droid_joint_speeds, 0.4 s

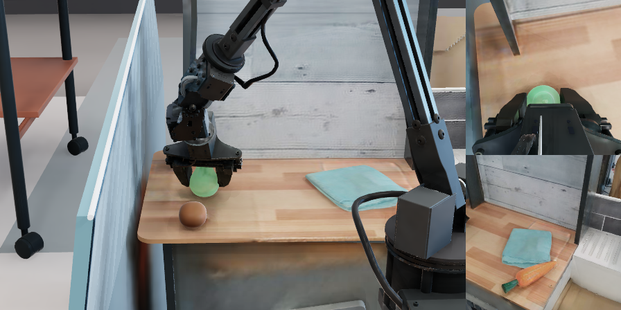R joints 44 24 23 -51 35 97, 312 211 29, 53 -10 -84, -19 -98 0, 36. Camera -548 205 403, 93 -3 -37, -4 -100 0

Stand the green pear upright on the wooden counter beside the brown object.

[0.00, 0.00, -0.04, 0.05, 0.03, -0.06, 0.40]
